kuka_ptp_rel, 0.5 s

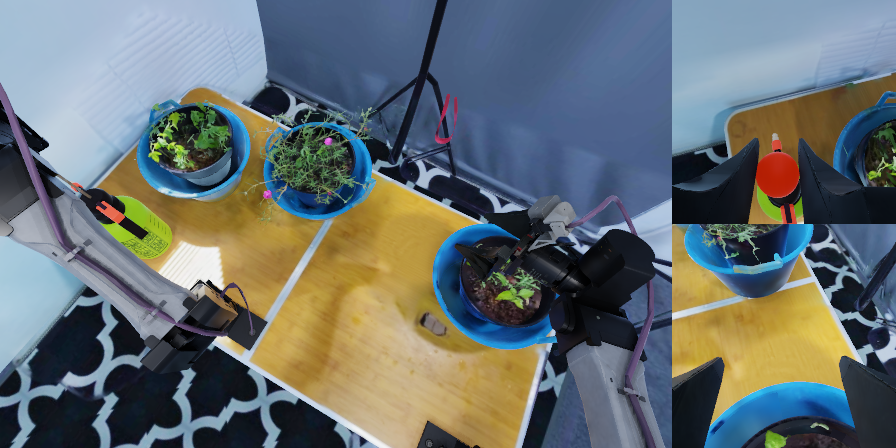R joints 11 85 64 0 -60 -18, 357 -97 252, 30 94 -18, 95 -30 -2, 87. L joints 81 62 92 -47 5 3, 64 602 412, 25 92 -30, 96 -27 -2, 30. Camera 31 16 806, 35 20 -92, 49 -87 0

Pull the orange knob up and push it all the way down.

R: GRIP(86.5)
L: PTP_REL {A1 0.00, A2 -6.75, A3 -16.08, A4 8.91, A5 0.03, A6 0.23}
L: GRIP(0.0)
